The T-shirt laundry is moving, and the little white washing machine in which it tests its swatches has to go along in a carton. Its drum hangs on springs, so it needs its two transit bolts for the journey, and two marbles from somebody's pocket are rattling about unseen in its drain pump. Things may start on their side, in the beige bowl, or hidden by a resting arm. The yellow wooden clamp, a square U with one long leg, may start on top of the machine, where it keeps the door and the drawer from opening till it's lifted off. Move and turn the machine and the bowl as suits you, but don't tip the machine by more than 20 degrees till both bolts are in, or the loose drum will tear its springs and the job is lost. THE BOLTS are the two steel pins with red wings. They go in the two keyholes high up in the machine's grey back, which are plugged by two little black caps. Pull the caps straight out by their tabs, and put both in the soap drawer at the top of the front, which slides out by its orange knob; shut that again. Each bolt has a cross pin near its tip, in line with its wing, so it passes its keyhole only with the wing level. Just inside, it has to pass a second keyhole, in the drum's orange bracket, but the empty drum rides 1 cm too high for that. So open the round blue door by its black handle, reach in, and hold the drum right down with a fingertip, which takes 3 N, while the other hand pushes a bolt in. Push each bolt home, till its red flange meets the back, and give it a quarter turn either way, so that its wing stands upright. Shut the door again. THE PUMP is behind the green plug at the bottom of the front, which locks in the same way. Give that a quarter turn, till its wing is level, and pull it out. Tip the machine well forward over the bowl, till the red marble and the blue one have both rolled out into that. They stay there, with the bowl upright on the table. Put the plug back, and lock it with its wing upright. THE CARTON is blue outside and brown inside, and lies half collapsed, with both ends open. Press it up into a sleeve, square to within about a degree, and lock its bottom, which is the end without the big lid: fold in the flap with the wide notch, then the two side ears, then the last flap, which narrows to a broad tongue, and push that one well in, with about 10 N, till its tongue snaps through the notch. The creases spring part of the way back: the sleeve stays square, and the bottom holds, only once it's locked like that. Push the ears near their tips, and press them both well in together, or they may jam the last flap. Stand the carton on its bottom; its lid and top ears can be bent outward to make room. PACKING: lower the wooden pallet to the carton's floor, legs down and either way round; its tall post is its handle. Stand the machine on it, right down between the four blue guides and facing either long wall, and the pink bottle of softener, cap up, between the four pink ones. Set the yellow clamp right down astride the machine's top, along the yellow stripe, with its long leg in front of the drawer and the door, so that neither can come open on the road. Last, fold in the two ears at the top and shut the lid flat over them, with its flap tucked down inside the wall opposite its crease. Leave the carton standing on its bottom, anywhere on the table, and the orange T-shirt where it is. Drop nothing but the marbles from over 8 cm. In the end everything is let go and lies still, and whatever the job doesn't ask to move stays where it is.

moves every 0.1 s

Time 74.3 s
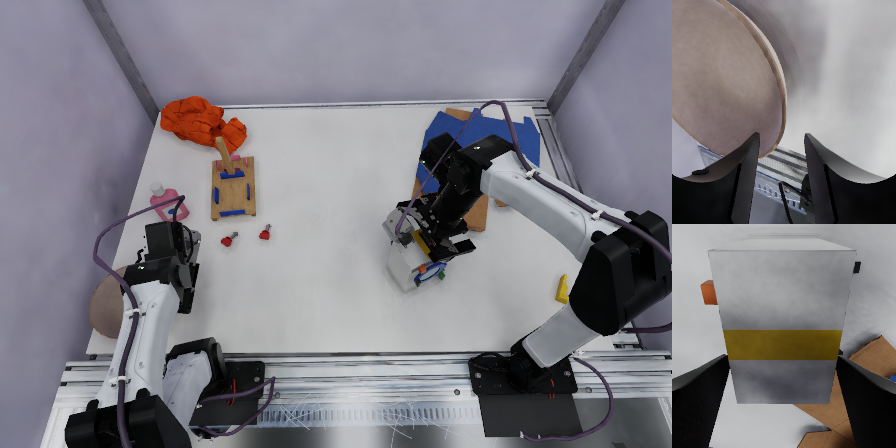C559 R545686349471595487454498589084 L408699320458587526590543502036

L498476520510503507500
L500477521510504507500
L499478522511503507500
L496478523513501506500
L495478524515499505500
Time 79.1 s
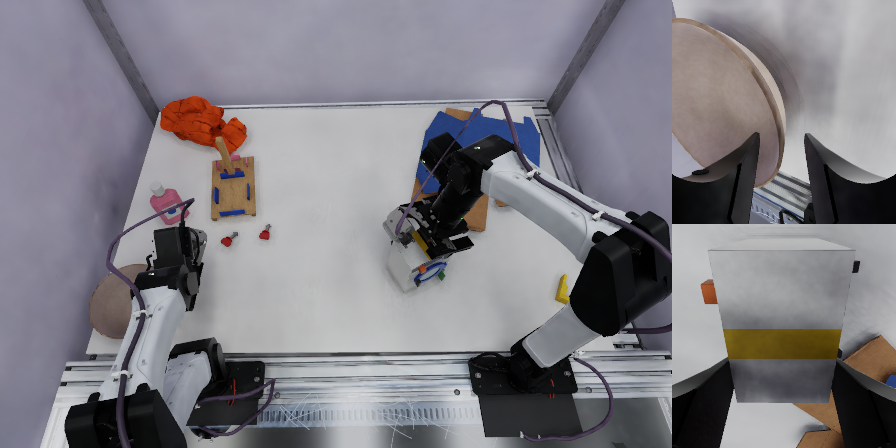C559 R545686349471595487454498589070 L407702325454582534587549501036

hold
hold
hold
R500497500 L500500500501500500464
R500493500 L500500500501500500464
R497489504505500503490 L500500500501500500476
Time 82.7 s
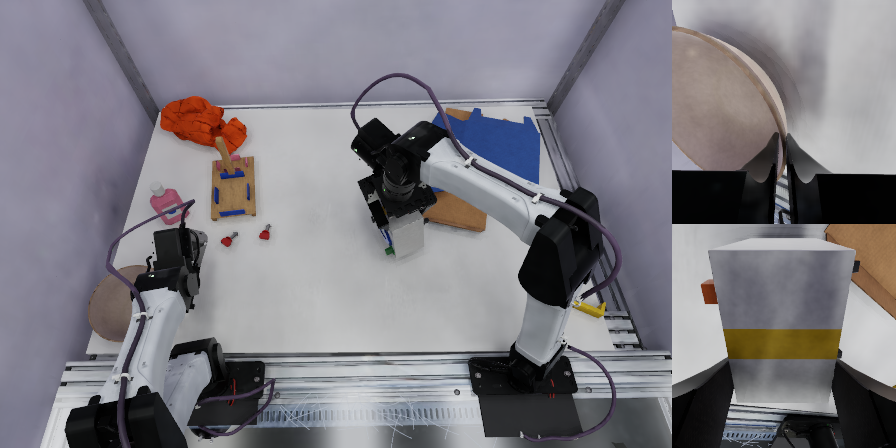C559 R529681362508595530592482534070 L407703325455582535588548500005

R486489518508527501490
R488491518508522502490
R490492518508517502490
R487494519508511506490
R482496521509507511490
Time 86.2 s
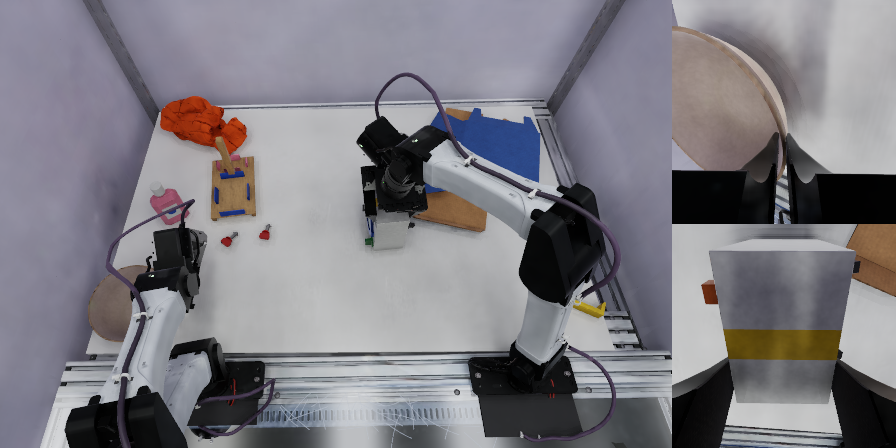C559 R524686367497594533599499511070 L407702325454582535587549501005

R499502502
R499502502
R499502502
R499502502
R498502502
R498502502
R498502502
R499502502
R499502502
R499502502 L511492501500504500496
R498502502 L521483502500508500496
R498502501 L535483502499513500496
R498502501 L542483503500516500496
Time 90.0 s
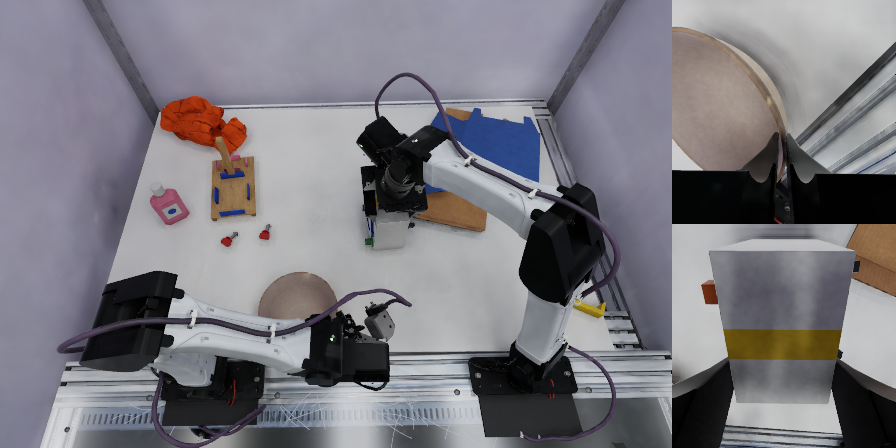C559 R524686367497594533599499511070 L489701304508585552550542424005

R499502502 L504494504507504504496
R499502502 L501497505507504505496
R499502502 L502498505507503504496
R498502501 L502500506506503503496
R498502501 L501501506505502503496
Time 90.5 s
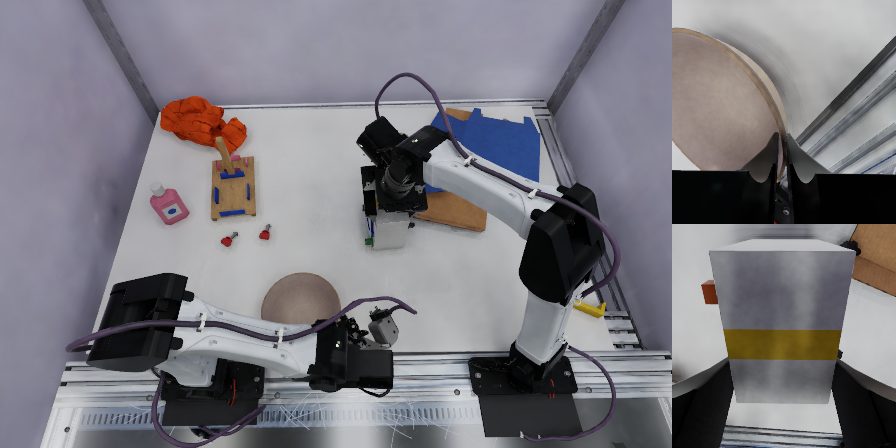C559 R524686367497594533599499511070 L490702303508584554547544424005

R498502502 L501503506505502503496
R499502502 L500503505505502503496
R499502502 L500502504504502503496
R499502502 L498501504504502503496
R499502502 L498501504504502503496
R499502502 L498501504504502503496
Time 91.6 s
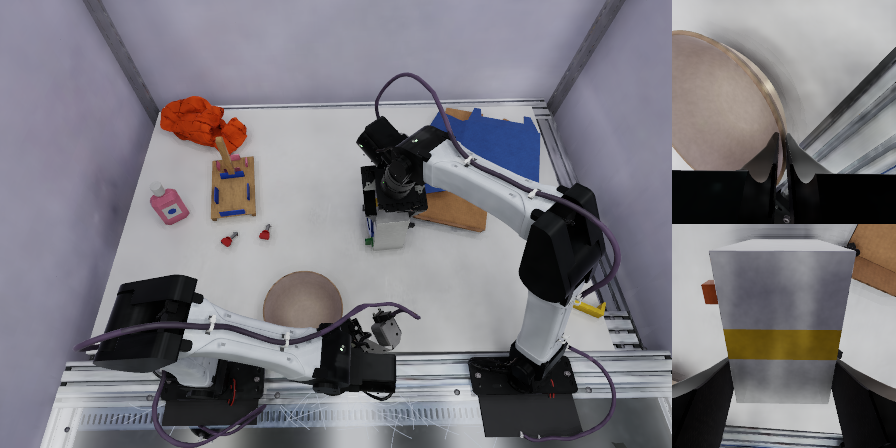C559 R524686367497594533599499511070 L491703304508582557546547425005

R499502502 L496500500
R499502502 L496500500
R499502502 L496500500
R499502502 L496500500500501502520
R498502501 L497500500500501502520
R498502501 L497500500500501501517
R498502501 L498500499
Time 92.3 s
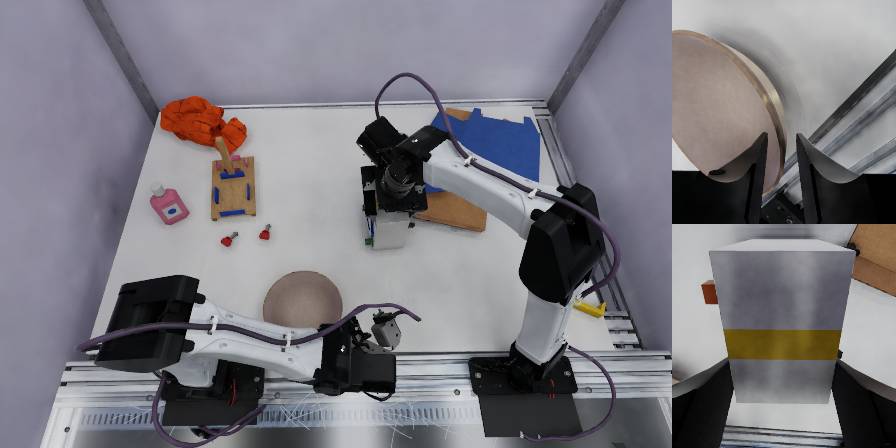C559 R524686367497594533599499511070 L490703305507581557544549425023

R499502502 L498499499
R499502502 L500498499
R499502502 L500498499
R499502502 L500498499499500499513
R499502502 L500498499499499499513
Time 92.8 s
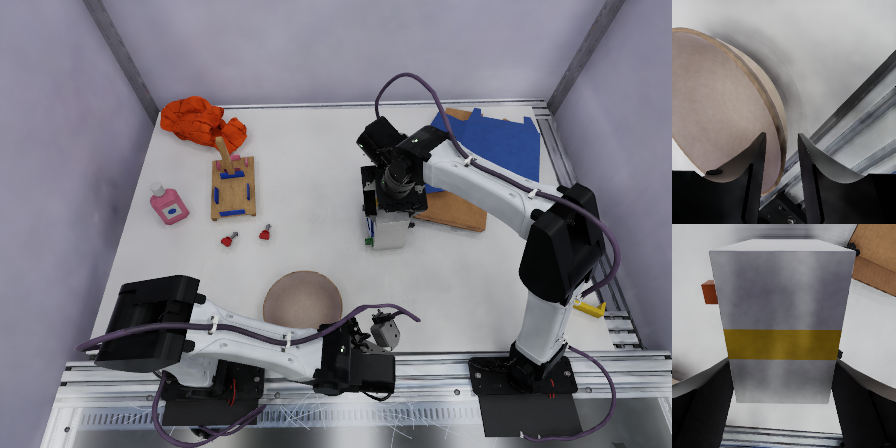C559 R524686367497594533599499511070 L490703305507581558544549425030

R499502502 L501498499499499499509
R498502501 L501498499
R498502501 L502498499
R498502502 L502498499
R499502502 L502499499
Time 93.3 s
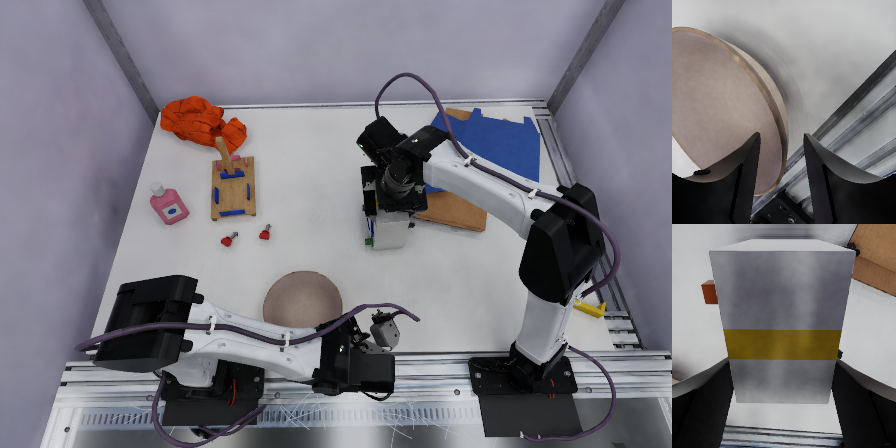C559 R524686367497594533599499511070 L490703305507581557544549425035

R499502502 L501487493
R499502502 L500475488
R499502502 L499464491499497497500
R499502502 L498459497498495494500
R498502501 L488471515497489492500
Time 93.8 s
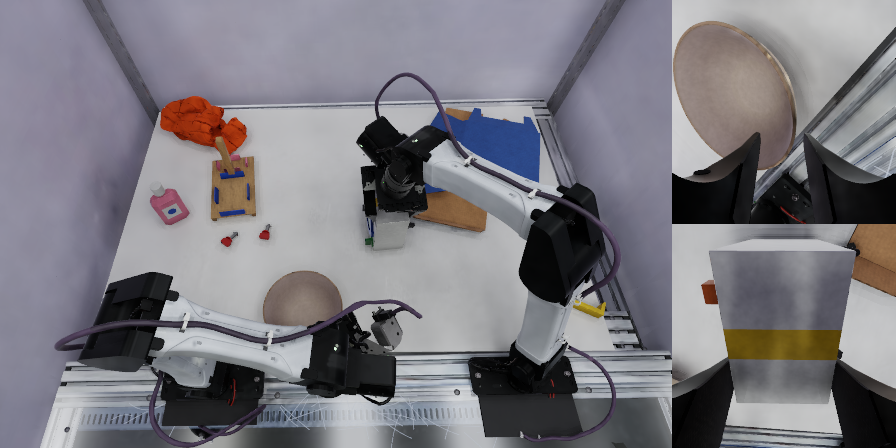C559 R524686367497594533599499511070 L490693303510582557547546425035

R498502501 L479483528497486491500
R498502502 L479494530497486492500
R499502502 L478502531498489494500
R499502502 L483505531498492493500
R499502502 L484506537498491492500
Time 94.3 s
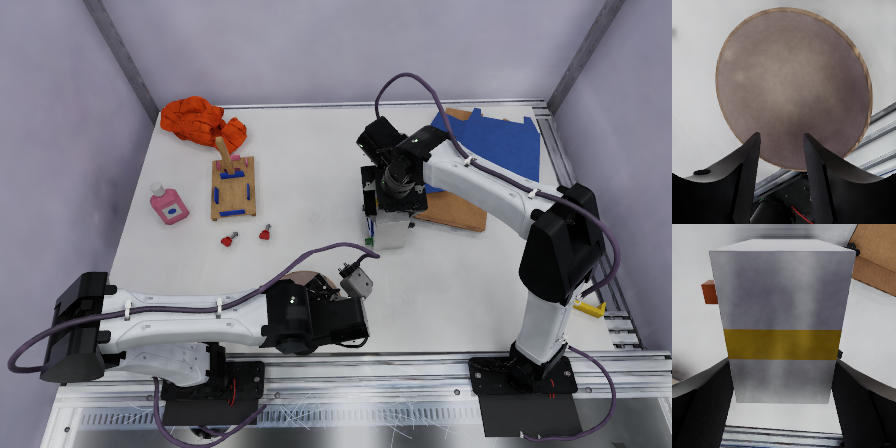C559 R524686367497594533599499511070 L480689316507582556567538436035

R499502502 L491504528499495493500
R499502502 L494503529499496492500
R498502502 L494504531499497491500
R498502501 L489505538499494490500
R498502501 L494503531500496491500
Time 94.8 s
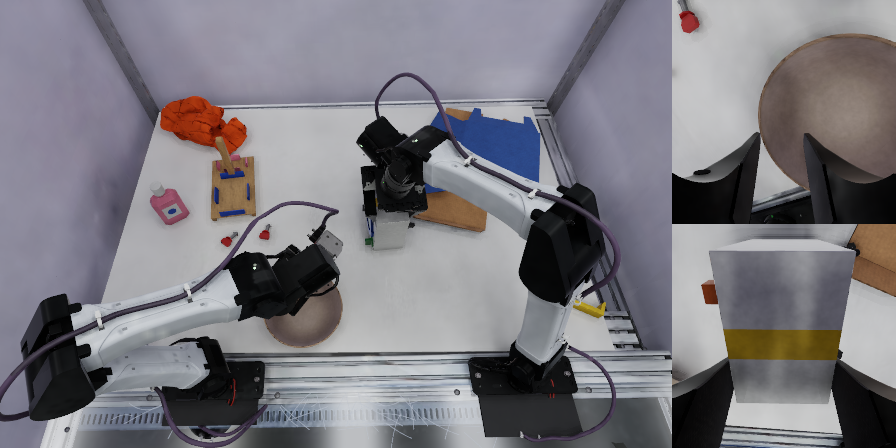C559 R524686367497594533599499511070 L471689328506582556579530447035

R499502502 L498502531501498491505
R499502502 L497503533501498490505
R499502502 L492504540501496489500
R498502502 L495502533502497491500
R499502502 L498501534503499490500
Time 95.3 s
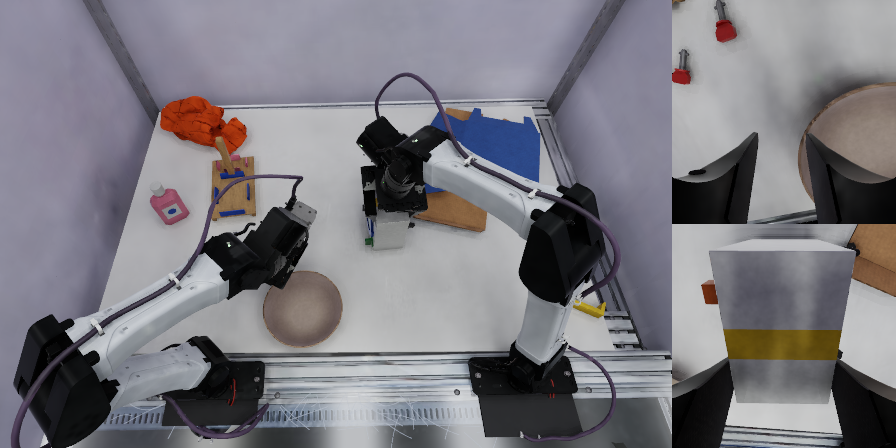C559 R524686367497594533599499511070 L464690340507582557587523456039

R499502502 L498502537504498489500
R499502502 L492504544503495488500
R498502501 L495505537503496490500
R498502501 L498508537503497490500
R498502501 L498508539505497489500
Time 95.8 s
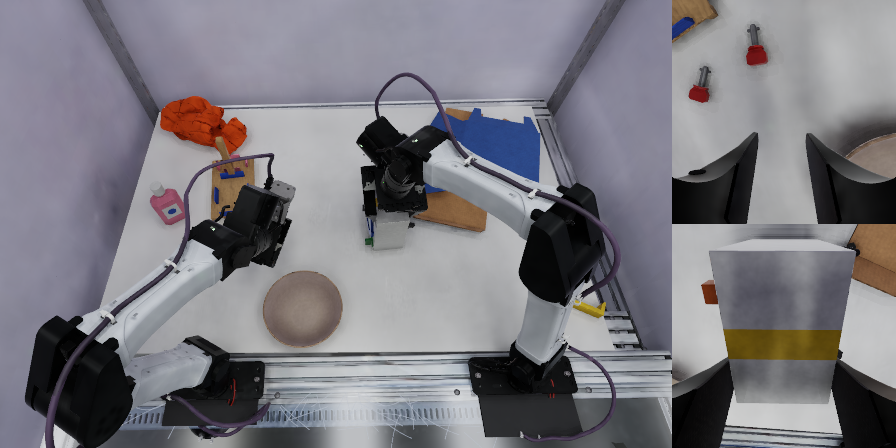C559 R524686367497594533599499511070 L458691351509580559593514467039

R499502502 L495509543505496488500
R499502502 L495508539505496490500
R499502502 L501511532506498491500
R498502502 L505513527506499491500
R499502502 L504515524506498492500
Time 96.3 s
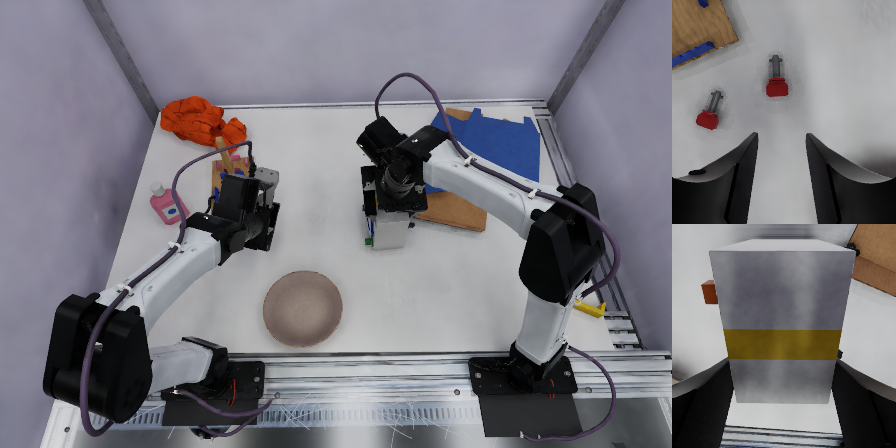C559 R524686367497594533599499511070 L454695360510578562597507475039

R498502502 L503515521505497493500
R499502502 L504512520506498493500
R498502501 L505509519506498493500
R499502502 L504508517505498493500
R498502501 L504508516504497494500
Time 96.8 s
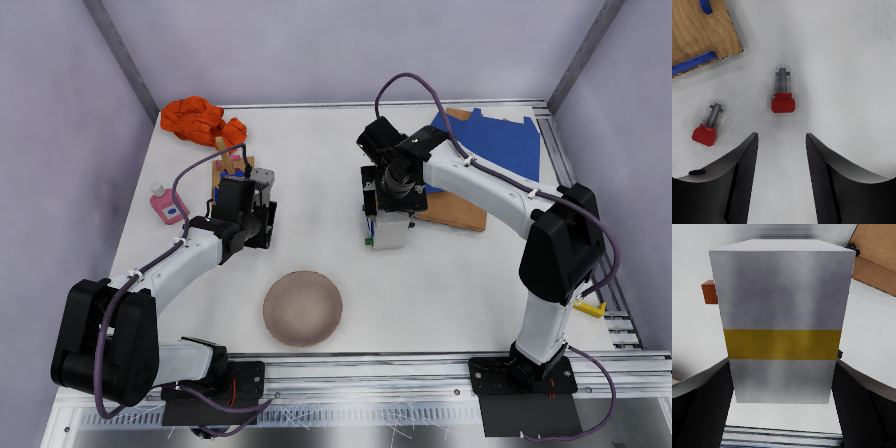C559 R524686367497594533599499511070 L453699364511576564598504479039

R499502502 L504509515504497494500
R498502501 L503509514504498494500
R499502502 L503508512503498495500
R499502502 L504505510503499495500
R499502502 L506503509503500496500
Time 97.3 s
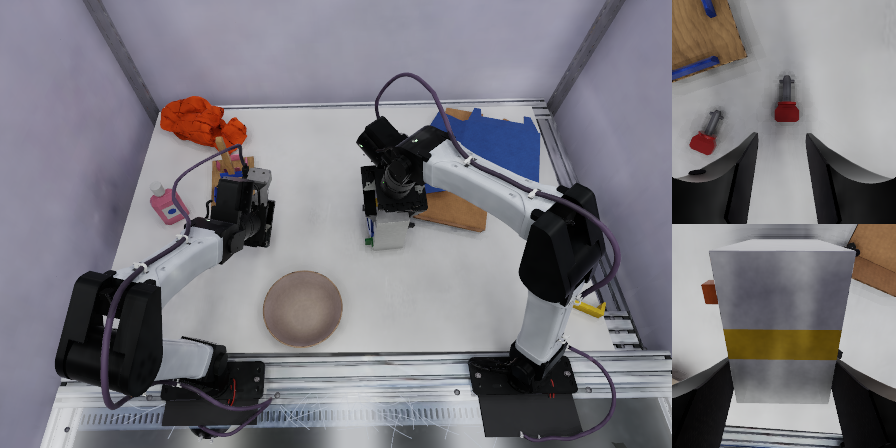C559 R524686367497594533599499511070 L452701366511575565598502481039

R499502501 L506502508503500496500
R498502501 L505503508502500497500
R499502502 L505503507502500497500
R499502502 L505503506502500497500
R499502502 L503501505502500498500
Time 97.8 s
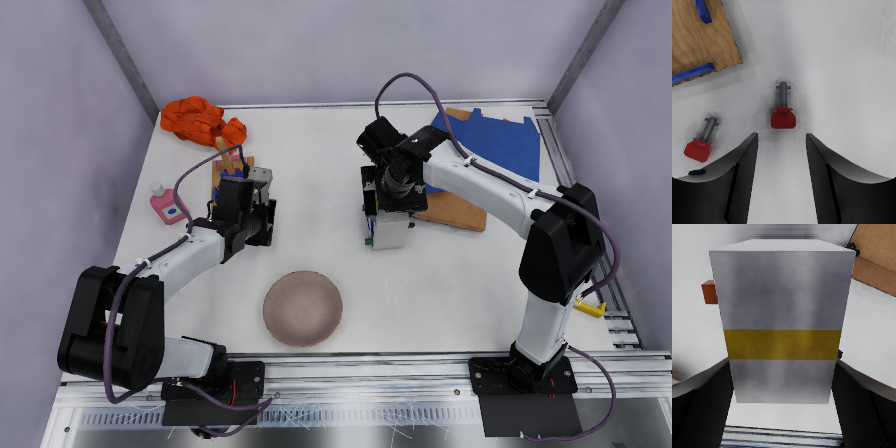C559 R524686367497594533599499511070 L453701367512574566598500481039

R498502501 L502499504
R498502501 L501498503
R499502502
R499502502
R499502502
R498502501
R499502501 L501504509504499499500
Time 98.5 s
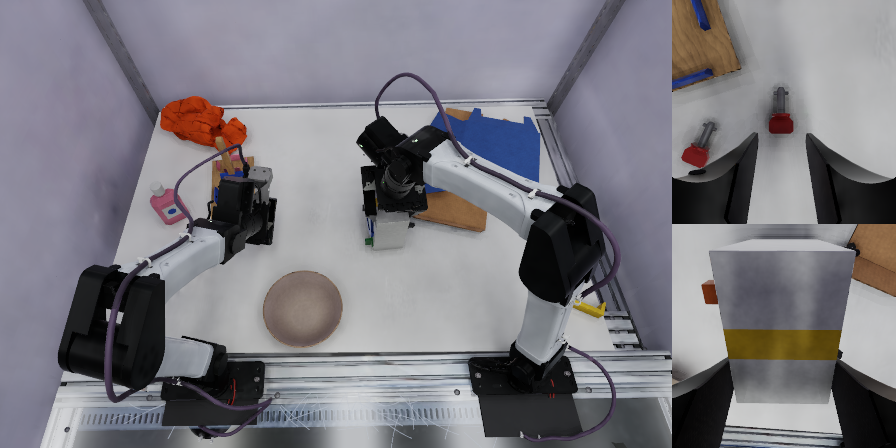C559 R524686367497594533599499511070 L453701368513573567598500481039

R499502501 L502508517507499498500
R499502502 L502509519508499498500
R499502502 L500511511505499499500
R499502502 L500507505503499500500
R498502501 L499506501501499500500
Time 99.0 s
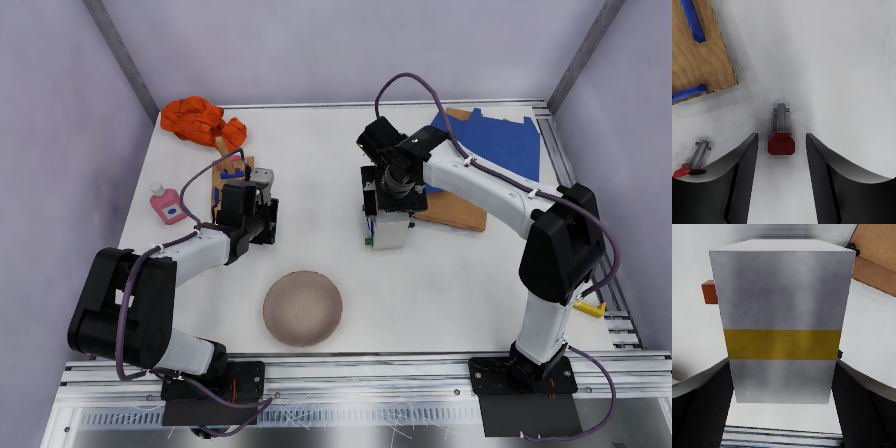C559 R524686367497594533599499511070 L454706371513570570598499482039

R498502501 L499508498499499500500
R498502501 L498510496498500501500
R499502502 L498511495497500501500
R499502502 L498510495497500501500
R499502502 L498510495497500501500
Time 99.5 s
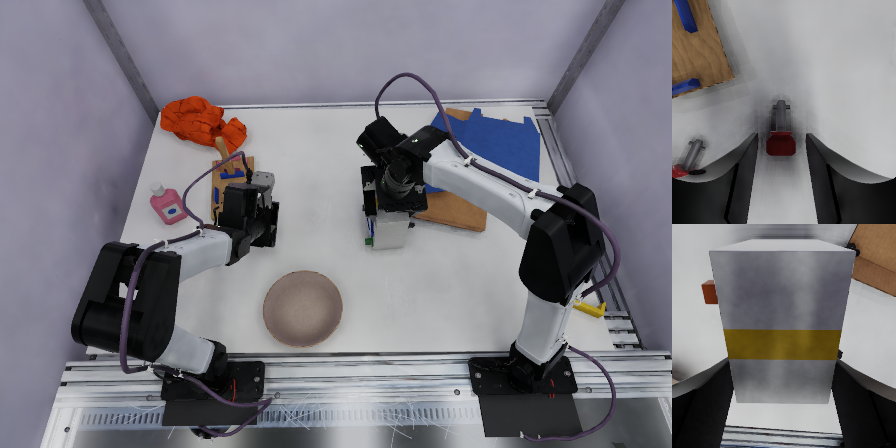C559 R524686367497594533599499511070 L454709370513572568598499482039

R499502502 L498508496
R499502502 L498506496
R499502501 L498503497
R498502501 L498501498
R498502501 L499501499
R499502502
R499502502
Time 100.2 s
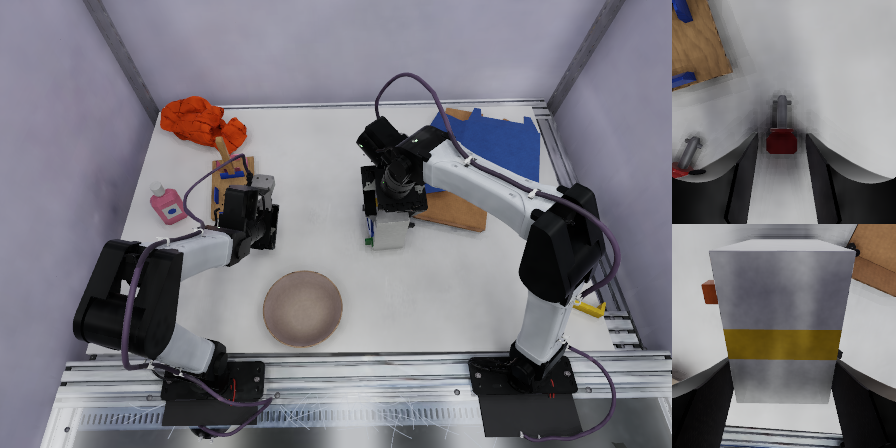C559 R524686367497594533599499511070 L453710369512573567598499483039

R499502502
R498502501
R499502501
R498502501
R499502502
R499502502
R499502502
R499502501 L500500500500500501460
R498502501 L500500500500500501460
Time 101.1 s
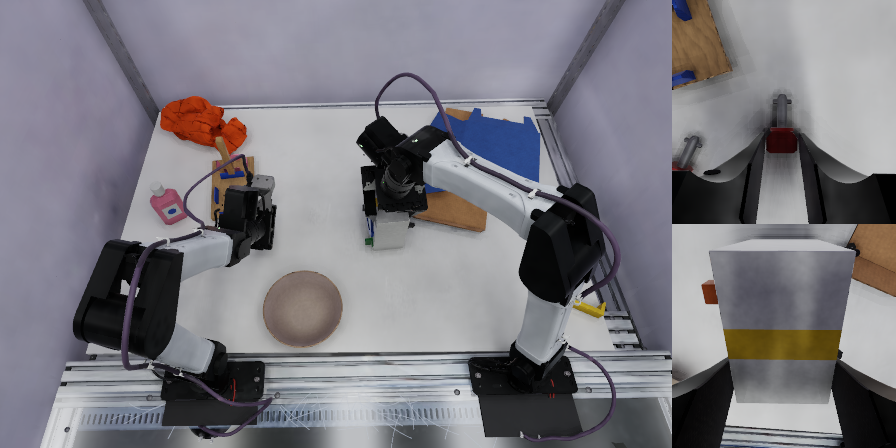C559 R524686367497594533599499511070 L453711369512574567598499483025

R499502501 L499499500500500500473
R499502502 L499499500500500500478
R499502502 L500500500500500500478
R499502502 L500500500500500500478
R498502501
R498502501
R498502501
R499502502
R499502502
R499502502
R499502502
R499502502
R499502501
R498502501
R498502501
R499502502
R499502502
R499502502 L500481496
R499502501 L500462492501500500490
R499502501 L502443479503499499490
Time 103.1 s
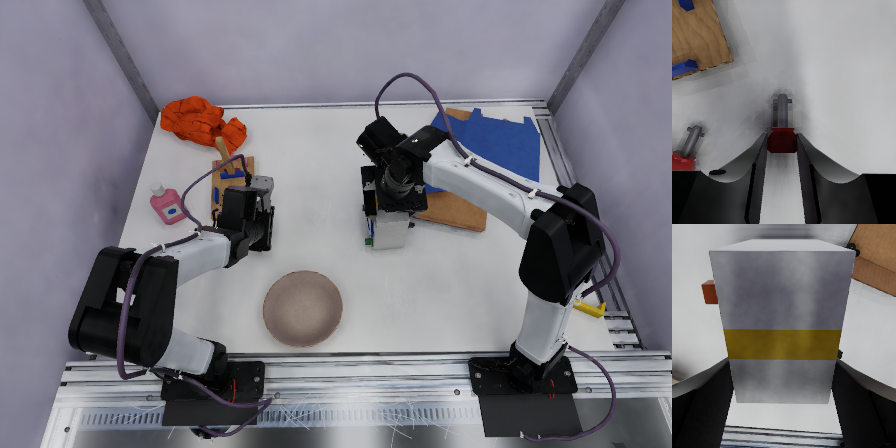C559 R524686367497594533599499511070 L453707367512574566598499483023

R499502501 L505429473505499497490
R499502501 L510433459503498496490
R499502502 L513445446497497496490
R498502502 L517466443490496497490
R499502501 L517480446486494498490
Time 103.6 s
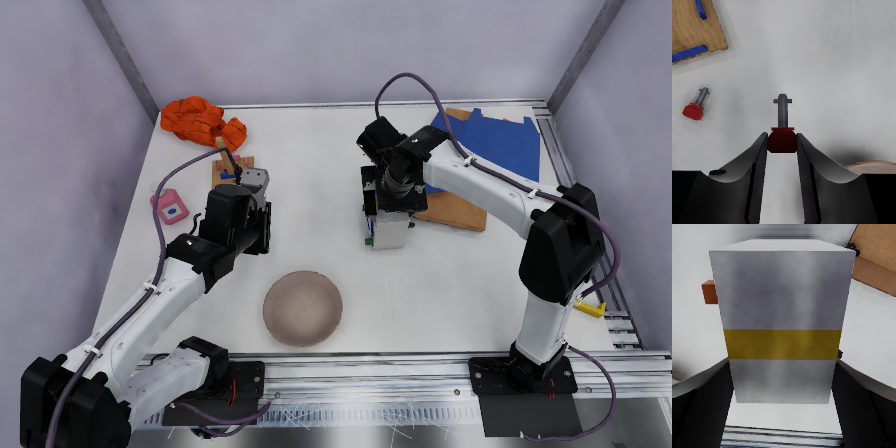C559 R524686367497594533599499511070 L460682353518567571598494480023

R498502501 L517488452484492499490
R499502501 L509494465487491500490
R499502502 L514495473489490501490
R499502502 L522496480491489502490
R499502501 L532496482491489504490
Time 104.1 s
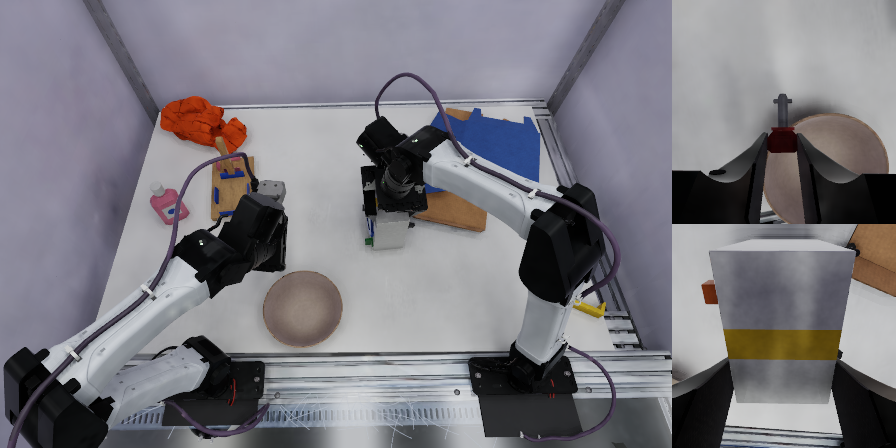C559 R524686367497594533599499511070 L469681341517578561598492484023

R498502501 L527496488493491503490
R499502501 L524499493496489504490
R499502502 L525501496498489504490
R499502502 L534502496499490505490
R499502501 L529501497500492504490
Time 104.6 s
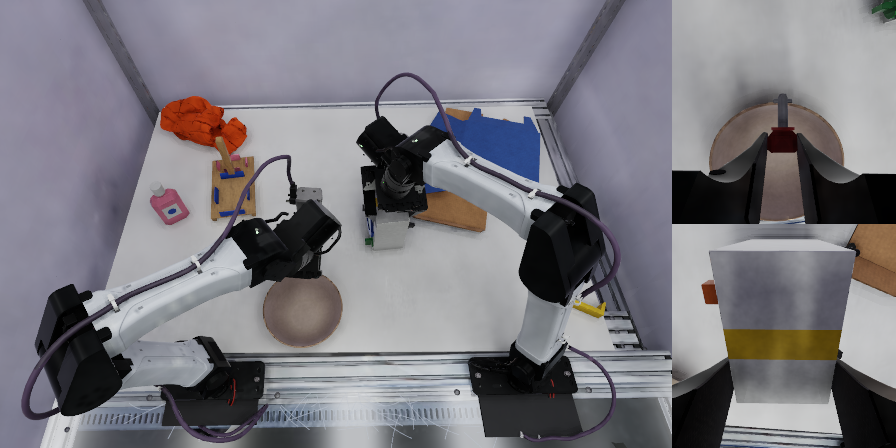C559 R524686367497594533599499511070 L484684337511583555599495488023

R498502501 L527502498502492504490
R499502501 L527503499504492504490
R499502502 L535506498504493504490
R499502502 L529505498504494504490
R499502501 L528506499505494503490
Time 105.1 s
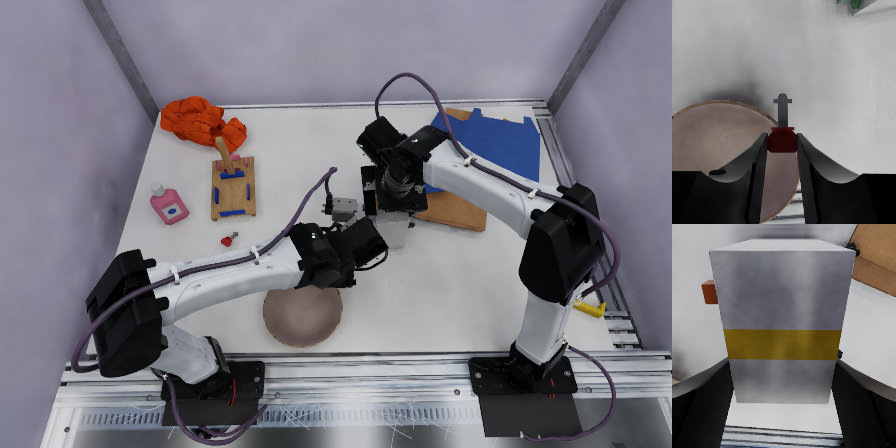C559 R524686367497594533599499511070 L497689334506583555600499491023

R498502501 L529505499506494502490
R499502501 L536507498507495503490
R499502502 L530506498506496502490
R499502502 L529508498507496502490
R499502501 L530508498507496501490
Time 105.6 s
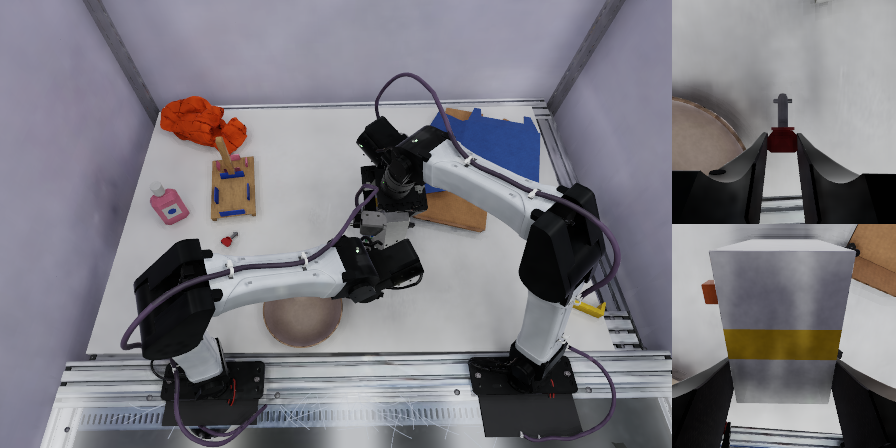C559 R524686367497594533599499511070 L509694332503582557600502492023

R499502501 L537509498508497500490
R499502501 L531507498508497500490
R499502502 L531508497508498500490
R499502501 L533506499509497499490
R499502501 L541508499509498498490
